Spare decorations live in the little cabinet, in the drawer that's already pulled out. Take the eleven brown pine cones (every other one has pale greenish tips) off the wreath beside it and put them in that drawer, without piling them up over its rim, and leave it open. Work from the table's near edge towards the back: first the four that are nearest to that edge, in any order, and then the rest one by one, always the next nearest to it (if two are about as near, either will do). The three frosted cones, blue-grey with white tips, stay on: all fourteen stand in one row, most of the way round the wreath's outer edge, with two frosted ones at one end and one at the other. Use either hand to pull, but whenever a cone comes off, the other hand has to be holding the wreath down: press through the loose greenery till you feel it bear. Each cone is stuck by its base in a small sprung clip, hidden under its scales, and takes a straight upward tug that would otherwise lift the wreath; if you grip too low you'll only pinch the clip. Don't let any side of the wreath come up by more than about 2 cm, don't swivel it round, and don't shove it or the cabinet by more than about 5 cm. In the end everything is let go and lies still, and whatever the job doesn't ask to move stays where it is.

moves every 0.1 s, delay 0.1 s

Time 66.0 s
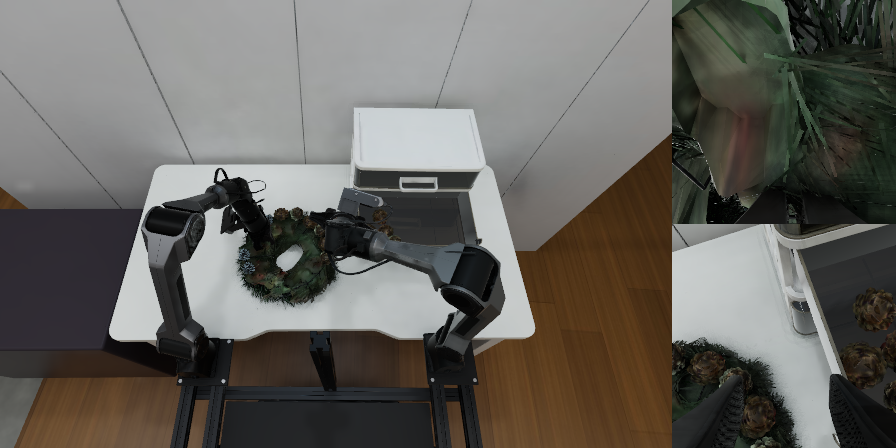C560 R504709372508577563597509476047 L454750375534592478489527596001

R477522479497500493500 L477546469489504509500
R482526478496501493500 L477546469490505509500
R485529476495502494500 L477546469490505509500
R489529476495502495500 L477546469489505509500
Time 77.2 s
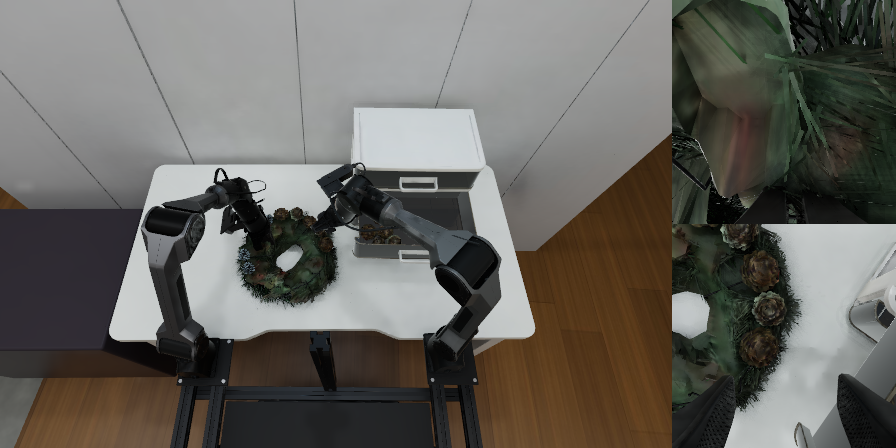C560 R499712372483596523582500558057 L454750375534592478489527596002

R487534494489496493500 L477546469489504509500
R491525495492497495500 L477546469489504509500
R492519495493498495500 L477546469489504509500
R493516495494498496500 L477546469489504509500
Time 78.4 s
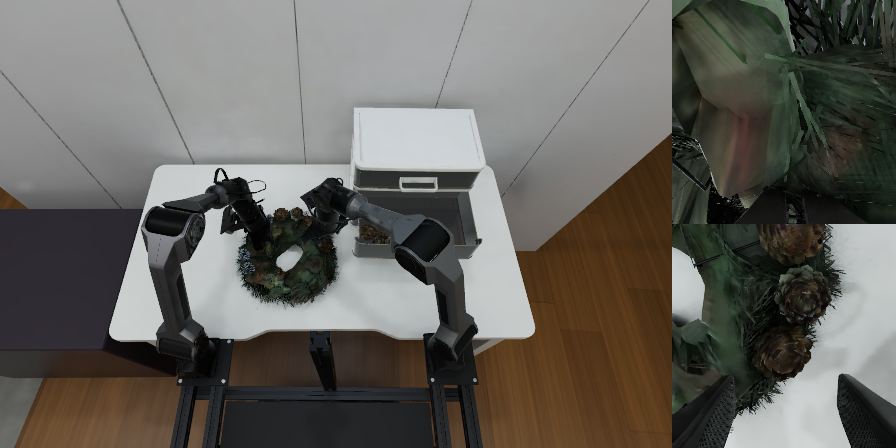C560 R495731371497600503580500561057 L454750375534592478489527596002

R496501496 L477546469489504509500
R497498497 L477546469489504509500
R497497497 L477546469489504509500
R497497497 L477546469489504509500
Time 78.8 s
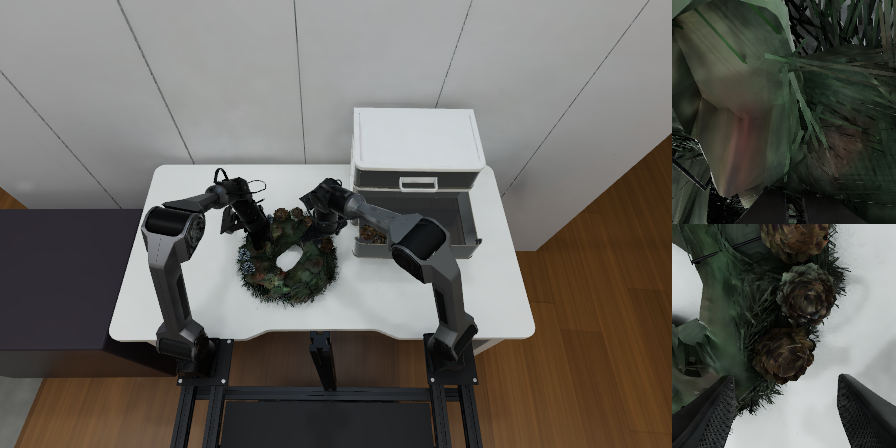C560 R495732371498600502579500561057 L454750375534592478489527596002

R497497497 L477546469489504509500
R497497497 L477546469489504509500
R498498498 L477546469489504509500
R499499499 L477546469489504509500
L477546469489504509500
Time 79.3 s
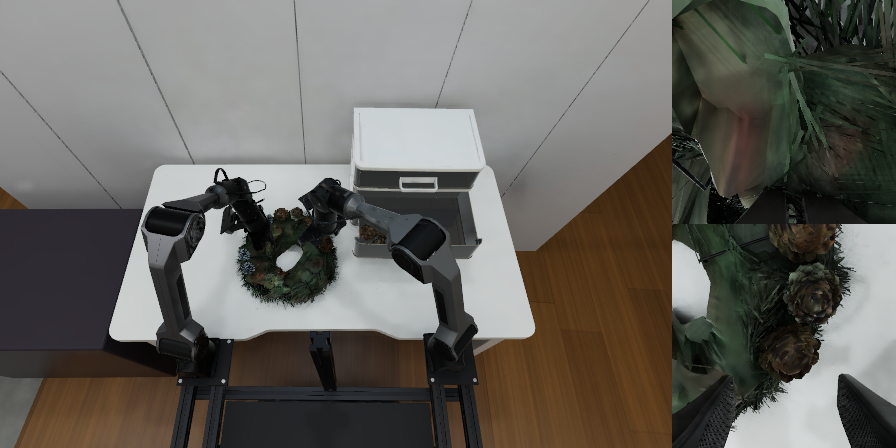C560 R494732370497600502579501562057 L454750375534592478489527596002

L477546469489504509500
L477546469489504509500
R499513502 L477546469489504509500
R499525503 L477546469489504509500
R500528503 L477546469489504509500
R501527503 L477546469489504509500
R501522504 L477546469489504509500
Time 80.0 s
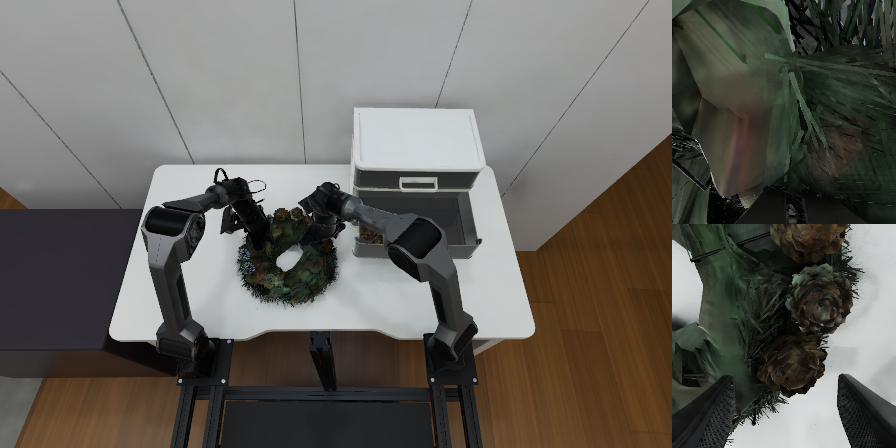C560 R494738370498600501578501562057 L454750375534592478489527596002

R501516503 L477546469489504509500
R501511503 L477546469489504509500
R501507502501501500460 L477546469489504509500
R502505502501501500460 L477546469489504509500
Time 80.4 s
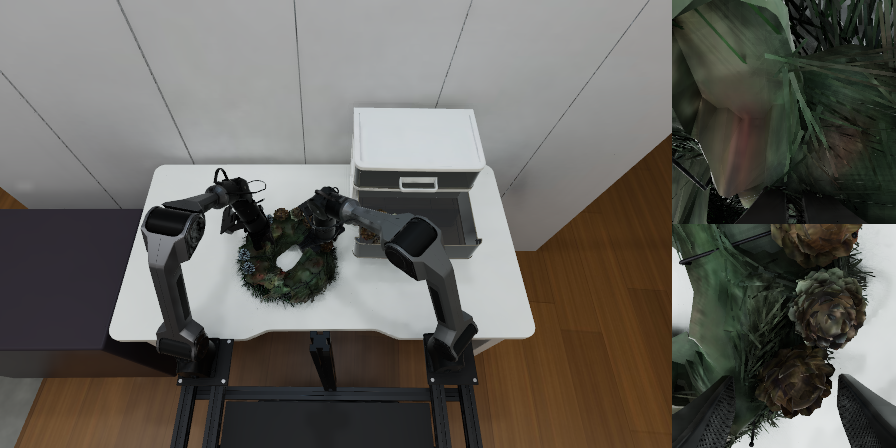C560 R494741371498600501578501562044 L454750375534592478489527596002

R501505501500501500460 L477546470489504509500
R499504499500500500462 L477546470489504509500
R499504499500500500462 L477546469489504509500
R499504499500501500462 L477546469489504509500
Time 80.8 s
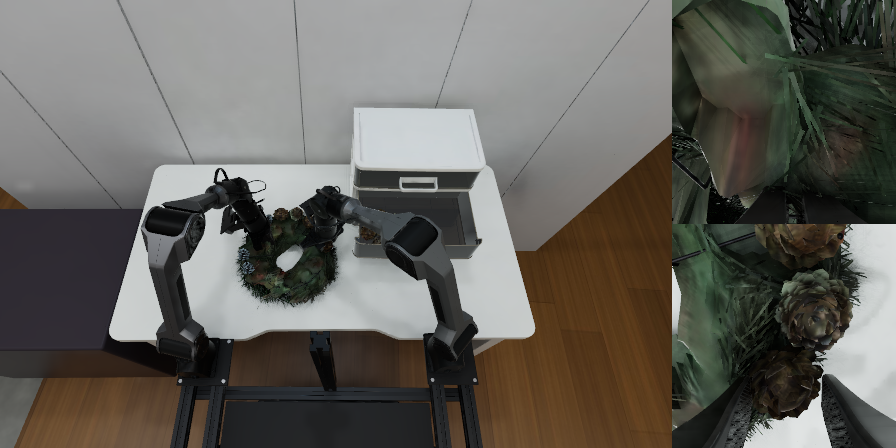C560 R494741371498600501578501562038 L454750375534592478489527596002

R500490499 L477546469489504509500
R500476499 L477546470489504509500
R500477499 L477546469489504509500
R499479501 L477546469489504509500
R498482502 L477546469489504509500
R498483502 L477546469489504509500
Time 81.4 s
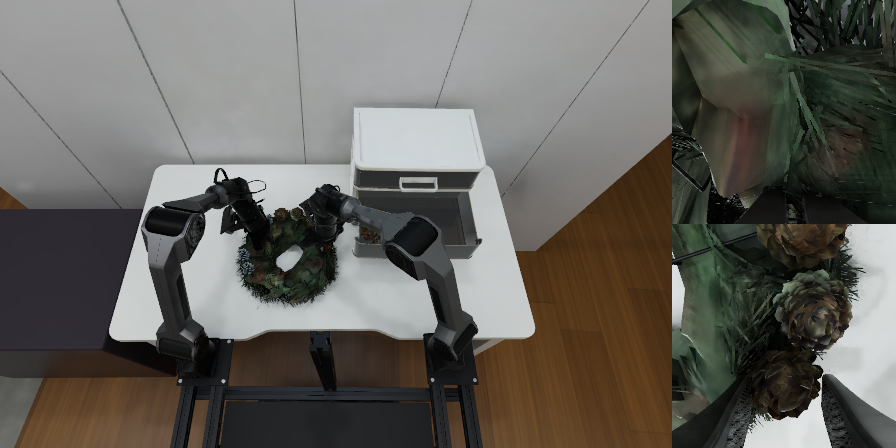C560 R495740371500600500579500562038 L454750375534592478489527596002

R498484502 L477546470489504509500
R498484502 L477546470489504509500
R498486502 L477546469489504509500
R498492502 L477546469489504509500
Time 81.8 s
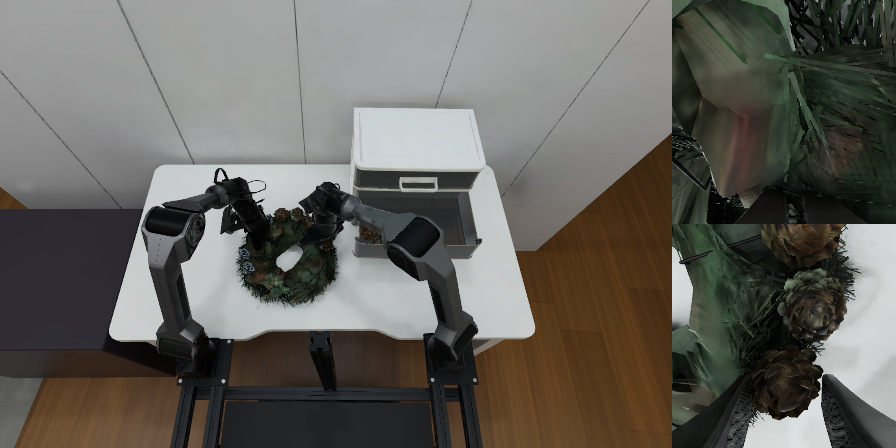C560 R493735372497600502578501562038 L454750375534592478489527596002

R502502499 L477546469489504509500
R503506498 L477546469489504509500
R503506499 L477546469489504509500
R502505499 L477546469489504509500
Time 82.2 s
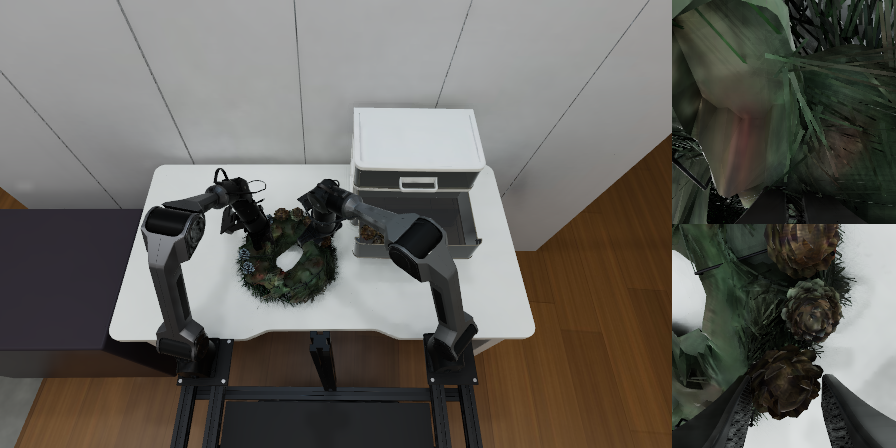C560 R493734372497600502579501562038 L454750375534592478489527596002

R502505499 L477546469489504509500
R502505499 L477546470489504509500
R502504499 L477546469489504509500
R501502500 L477546469489504509500
L477546470489504509500
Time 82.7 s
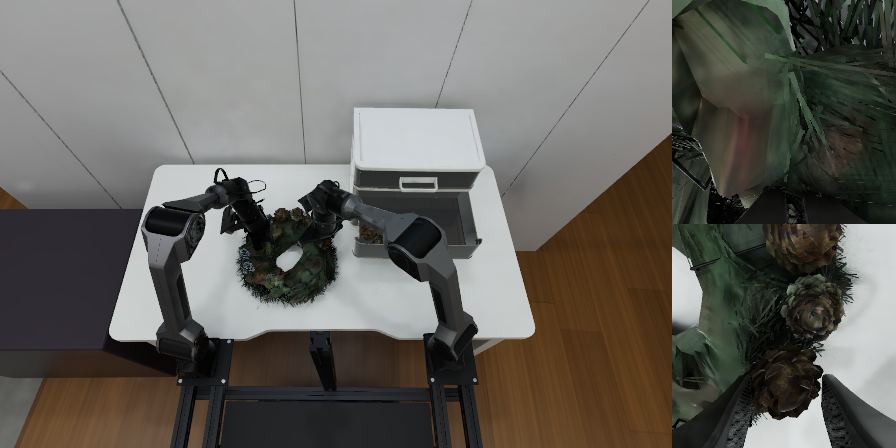C560 R494735371498600502579501562038 L454750375534592478489527596002

L477546469489504509500
L477546469489504509500
R500495501501500501490 L477546469489504509500
R500491501502500502490 L477546470489504509500
R499468501506499506490 L477546469489504509500
R499444501509499510490 L477546469489504509500
R501428502514500514490 L477546469489504509500
R504423502516502516490 L477546469489504509500
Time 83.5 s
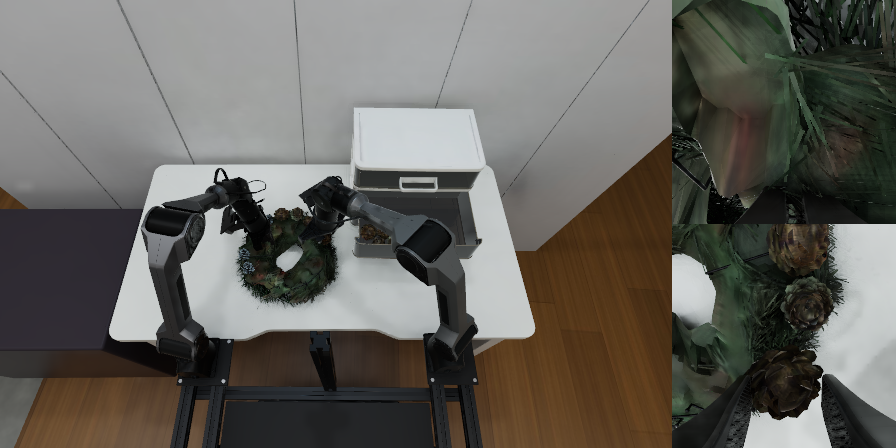C560 R493722372490599510579502562038 L454750375534592478489527596002

R518434502516507515490 L477546470489504509500
R530444504515512515490 L477546470489504509500
R540465507511516510490 L477546469489504509500
R544481508507518506490 L477546469489504509500
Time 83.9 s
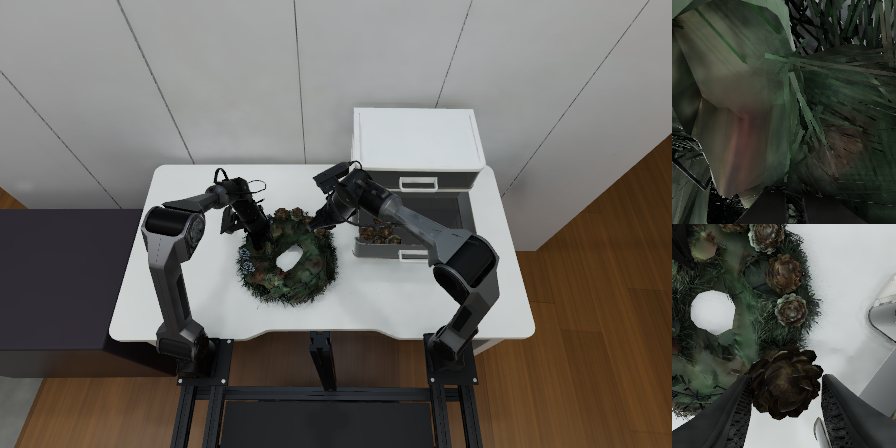C560 R501704371477594525584507554038 L454750375534592478489527596002

R544492508504518503490 L477546470489504509500
R544495507503518502490 L477546470489504509500
R541495507504516502490 L477546469489504509500
R541494508504516502490 L477546469489504509500
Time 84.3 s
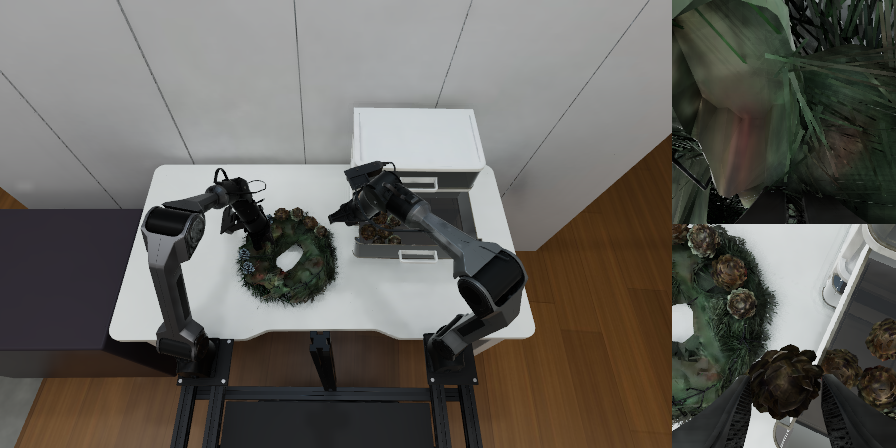C560 R516703372481594530593507535038 L454750375534592478489527596002

R542494508504517502490 L477546469489504509500
R540494507504516502490 L477546469489504509500
R541495507503516502490 L477546469489504509500
R543495507503517502490 L477546469489504509500
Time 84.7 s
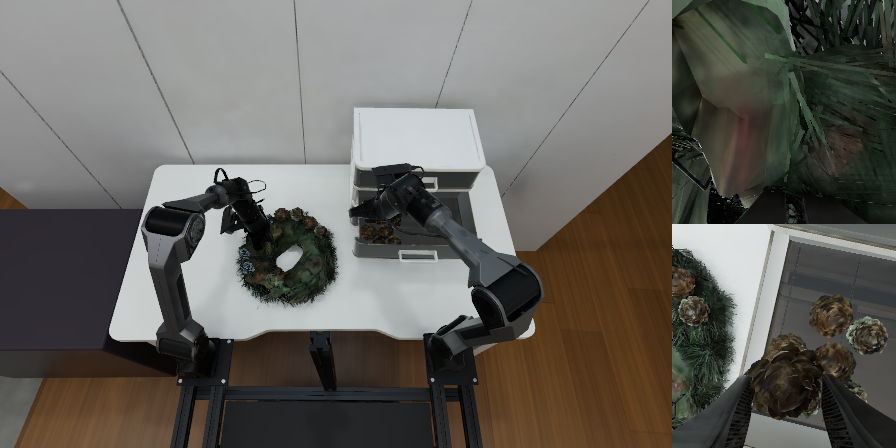C560 R529702373486593534598509517038 L454750375534592478489527596002

R541495507503516502490 L477546470489504509500
R538505506503515502490 L477546470489504509500
R535514506504514501490 L477546469489504509500
R534521505503513501490 L477546469489504509500
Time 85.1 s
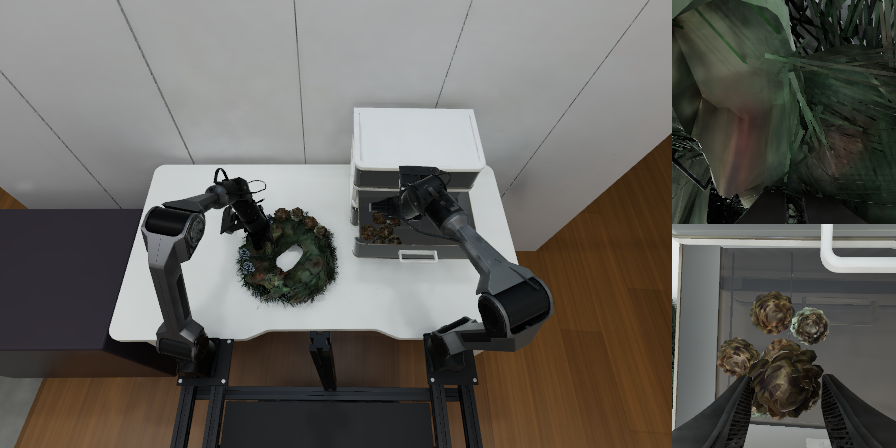C560 R542705374491593536600510499038 L454750375534592478489527596002

R522528505504508501490 L477546470490504509500
R512533505504504501490 L477546469489504509500
R503536506504501500490 L477546469489504509500
R501532507504500500490 L477546469489504509500
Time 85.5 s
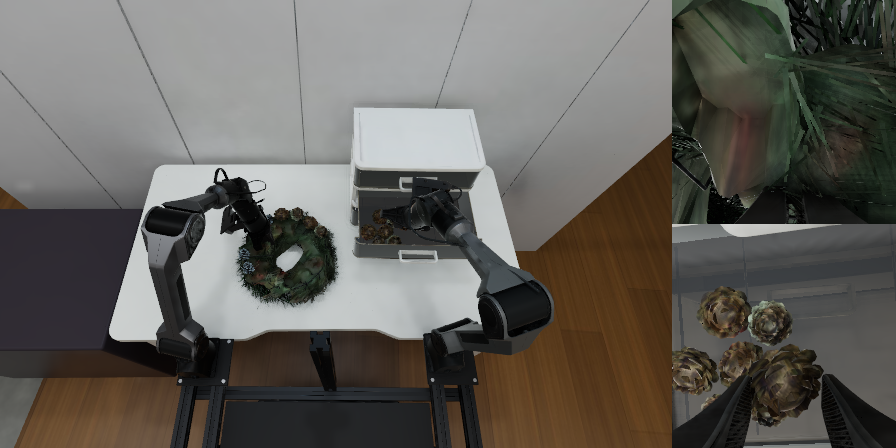C560 R548716373493593537599511491038 L454750375534592478489527596002

R501529506503500500490 L477546470490504509500
R501518506 L477546470489504509500
R501510506 L477546469489504509500
R501503505503499499514 L477546469489504509500
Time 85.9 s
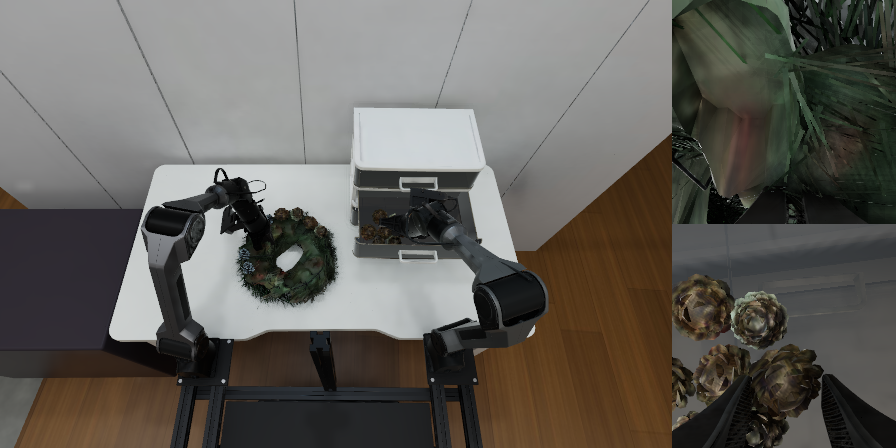C560 R548724374493592538599511491038 L454750375534592478489527596002

R501501504502499499510 L477546469489504509500
R501500504502499499508 L477546469489504509500
R500500504 L477546470489504509500
R500500504 L477546469489504509500
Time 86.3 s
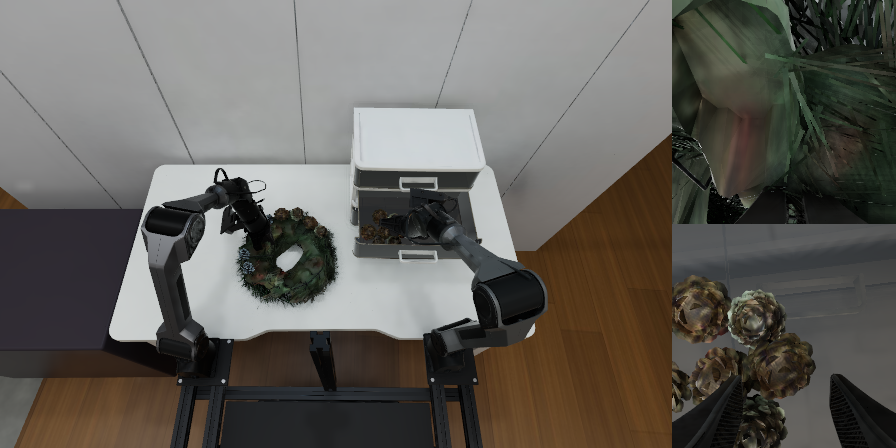C560 R548725374493592538599511491048 L454750375534592478489527596002

R500499503 L477546469489504509500
R500482498 L477546470489504509500
R500464492 L477546470489504509500
R487447489500496500500 L477546469489504509500
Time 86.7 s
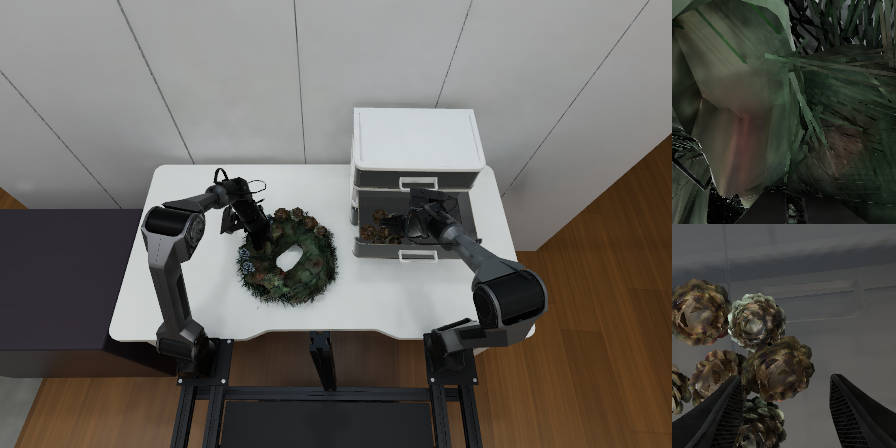C560 R549721374494592539599510491048 L454750375534592478489527596002

R473438489500492500500 L477546469489504509500
R461457494499488500500 L477546470489504509500
R457477498498487500500 L477546470489504509500
R456492502498487499500 L477546469489504509500
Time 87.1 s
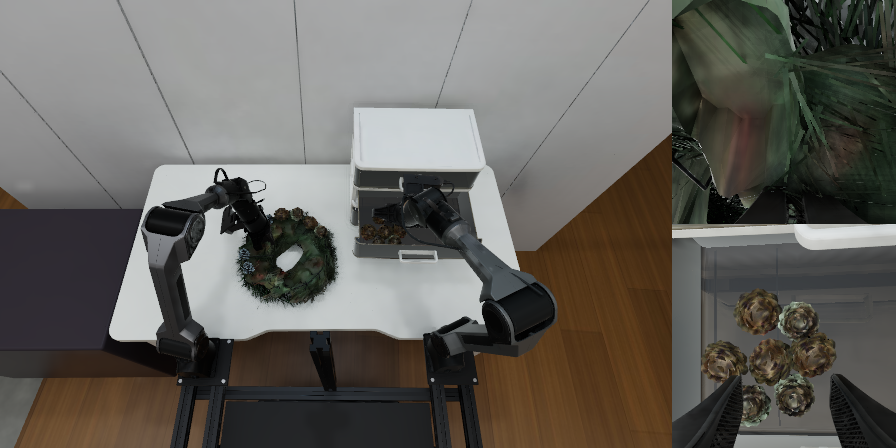C560 R538706373490591539600510502048 L454750375534592478489527596002

R456498504497486499500 L477546469489504509500
R455498505498486499500 L477546470489504509500
R456498505498486499500 L477546470489504509500
R455498505498486499500 L477546469489504509500
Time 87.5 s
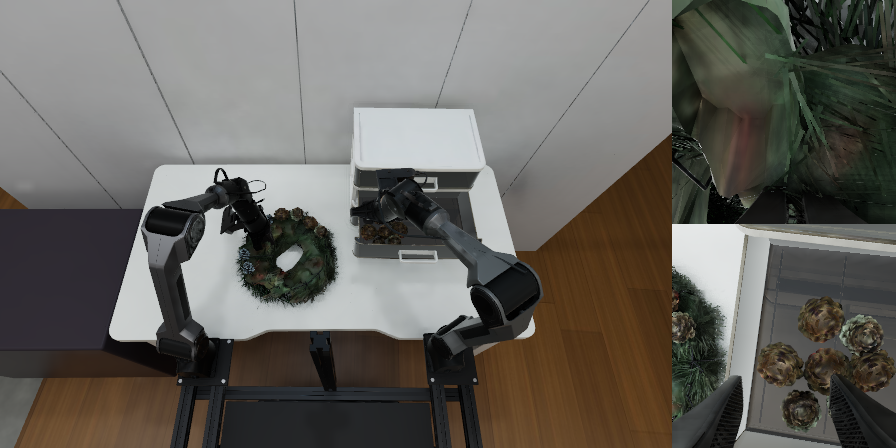C560 R524707375486592536598508516048 L454750375534592478489527596002

R455497505498486499500 L477546469489504509500
R455497505498486500500 L477546470489504509500
R455497504498486500500 L477546470489504509500
R455497504498485499500 L477546469489504509500
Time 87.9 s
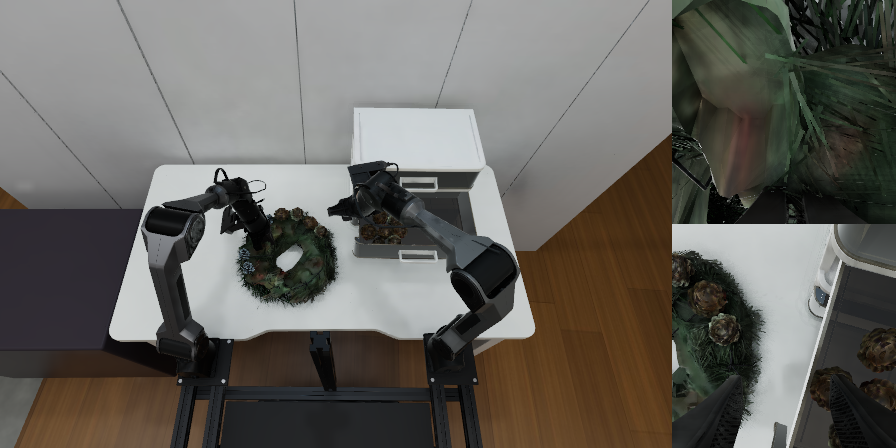C560 R510707378482593532595507531048 L454750375534592478489527596002

R455497504498485499500 L477546469489504509500
R456501504497485498500 L477546470490504509500
R456504504496485498500 L477546470490504509500
R457507503496485498500 L477546470489504509500
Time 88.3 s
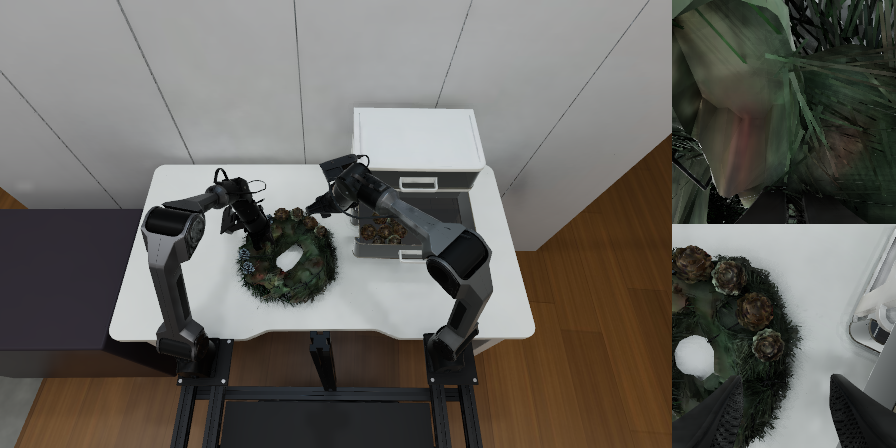C560 R495708381480594527589506545048 L454750375534592478489527596002

R472519500493489496500 L477546469489504509500
R488530498492494494500 L477546469489504509500
R499534498491497493500 L477546470489504509500
R501524498493499495500 L477546469489504509500
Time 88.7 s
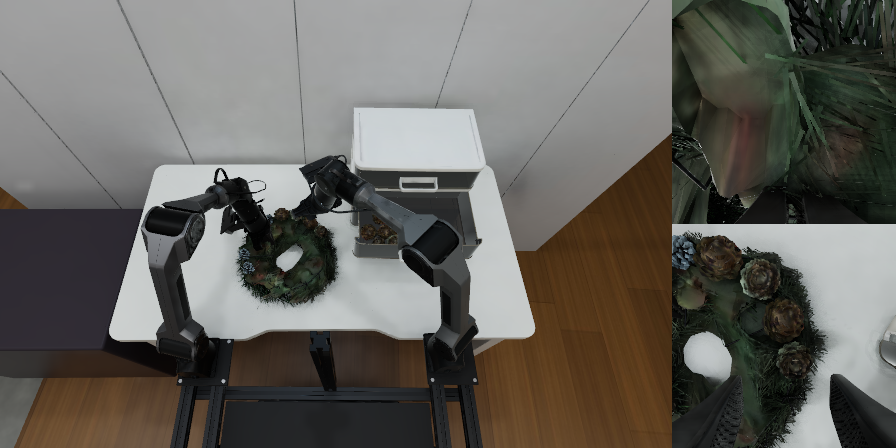C560 R489718382484597518585505552048 L454750375534592478489527596002

R501519498494499496500 L477546469489504509500
R501515499495499497500 L477546470489504509500
R502514499495499497500 L477546470489504509500
R502512499496499497500 L477546469489504509500
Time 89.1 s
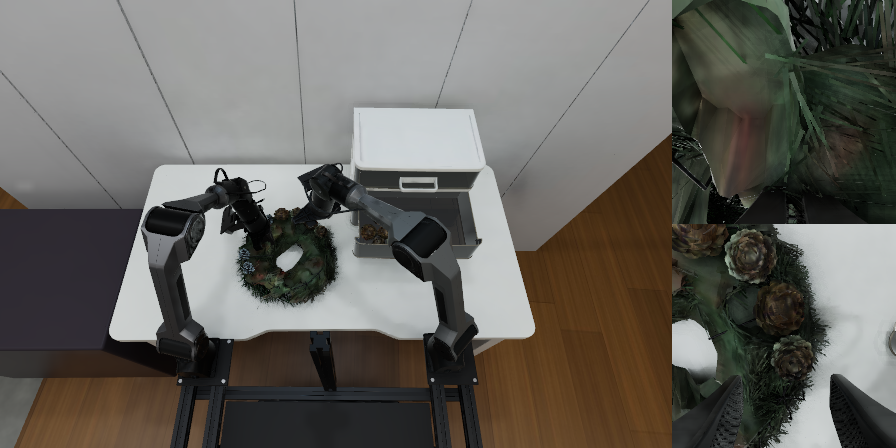C560 R489725381489599513585503553048 L454750375534592478489527596002

R502509499496500498500 L477546470490504509500
R501506500497500499500 L477546470489504509500
R501505500497500499500 L477546469489504509500
R501504500 L477546469489504509500
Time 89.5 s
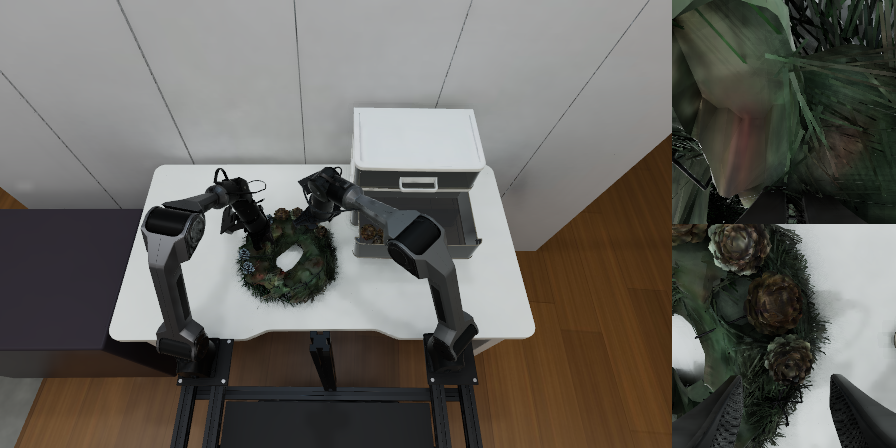C560 R490729382491599510585502552048 L454750375534592478489527596002

R501504499497499499500 L477546470489504509500
R501504499497499499500 L477546470489504509500
R501502499 L477546469489504509500
L477546469489504509500
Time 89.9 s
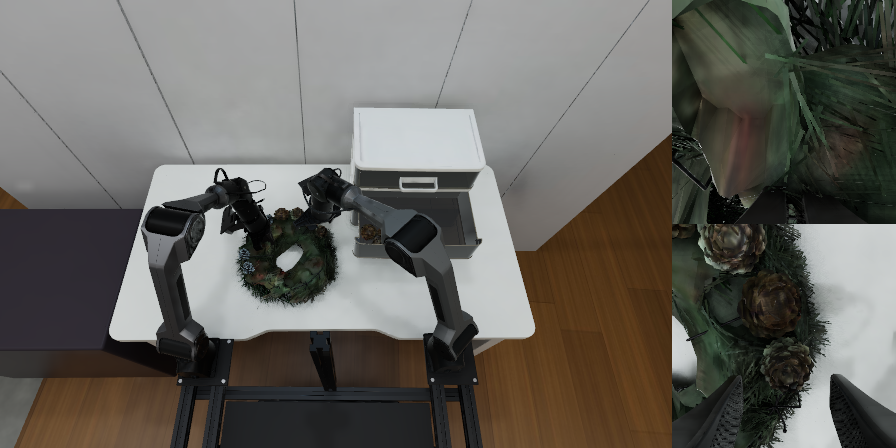C560 R490732382493599509585502553048 L454750375534592478489527596002

R500496499 L477546470489504509500
R499495499 L477546470489504509500
R499496499 L477546470490504509500
R500497499 L477546469489504509500
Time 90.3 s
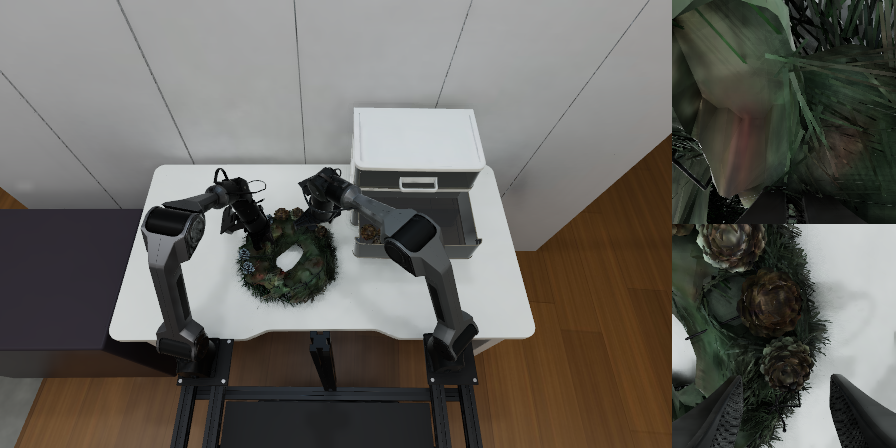C560 R490732382492599508585502553048 L454750375534592478489527596002

L477546470489504509500
L477546470490504509500
L477546469489504509500
R500513501499500499500 L477546469489504509500
R499524501499501498500 L477546470490504509500
R500525501 L477546470489504509500
